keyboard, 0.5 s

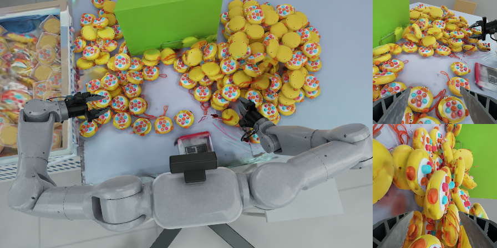R 232 1116 462, -43 38 82, -11 -92 37, 54. L -344 998 411, 80 47 38, 50 -15 -85, 60. Camera 1224, -1 95 31, 100 1 0

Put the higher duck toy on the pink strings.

R> a17 f14 w32
